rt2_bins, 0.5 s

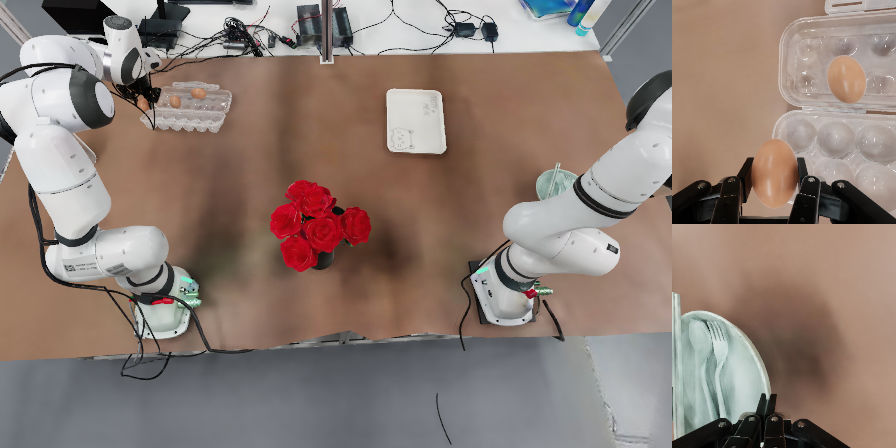R 235 -866 71, 16 41 -90, -41 -80 -44, 4. L 663 671 108, 4 25 -97, -7 -97 -25, 43. Camera -301 24 1160, 40 -3 -91, -4 -100 1

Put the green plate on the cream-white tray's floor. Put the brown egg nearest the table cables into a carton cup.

0 156 167 127 128 127 110 255 121 128 128 126 129 128 134
